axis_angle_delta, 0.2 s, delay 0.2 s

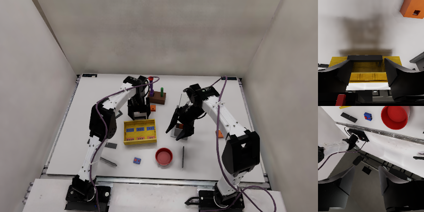R 231 -78 220, -23 61 -76, -37 -78 -51, 51. L 400 104 56, -4 -3 -100, 13 -99 2, 72. Camera -127 -36 968, 56 3 -83, 4 -100 -1

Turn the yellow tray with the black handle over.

right position: 0.0 0.0 0.0; rotation: -0.38 0.92 0.07 0.1; gripper: 5.0
left position: -1.0 0.3 0.7; rotation: 0.38 0.92 0.01 1.9; gripper: 3.1
